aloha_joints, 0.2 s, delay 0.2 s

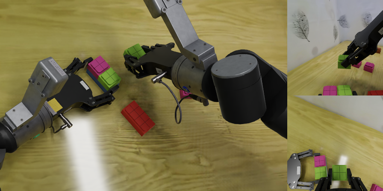R joints 41 23 -62 -101 85 48 -53, 474 37 96, 56 31 -77, 49 -87 0, 31. L joints 3 18 6 -80 -8 -7 -48, 459 102 30, 60 -77 -23, -79 -62 0, 69. Camera 152 199 713, 35 -24 -90, -8 -97 23
[0.058, 0.306, 0.104, -1.389, -0.141, -0.120, -0.846, 0.98, 0.717, 0.410, -1.086, -1.755, 1.477, 0.843, -0.923, 0.44]

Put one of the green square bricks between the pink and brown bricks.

[0.059, 0.314, 0.111, -1.384, -0.113, -0.097, -0.836, 1.00, 0.551, 0.631, -0.971, -1.918, 1.540, 0.715, -1.054, 0.00]
